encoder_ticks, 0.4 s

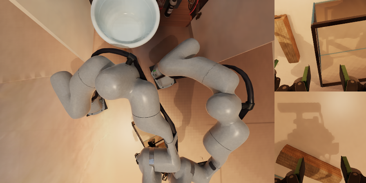R joints 19 -52 129 -92 47 121 -82, -642 -62 73, -1 -1 -100, -60 80 0, 66. L joints 99 -53 97 -119 78 104 71, -483 -27 150, 6 -32 -95, 100 6 4, 55. Camera -109 41 962, 1 -10 -100, -35 -93 9
2269,1451,3512,1000,2585,3428,1111,66,3178,1446,3157,693,2930,3234,2857,55

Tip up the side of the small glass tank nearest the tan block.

2275,1399,3480,1055,2608,3385,1386,66,3155,1415,3218,710,2994,3277,2823,55
